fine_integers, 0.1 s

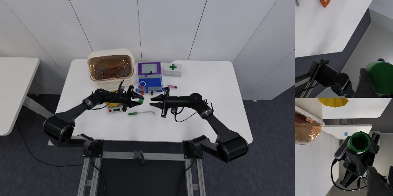R 191 -56 313, 17 91 -37, -99 16 -4, 22. L 224 17 272, 11 -89 -44, 50 -33 80, 38. Camera -175 -42 1079, 45 2 -89, 1 -100 -2
19107,-5574,31325,-13533,15509,8673,2161,22368,1708,27201,19398,6034,-2225,3756

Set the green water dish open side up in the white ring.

19095,-5564,31243,-13453,15594,8711,2088,21559,1124,29653,17916,8484,-3095,0
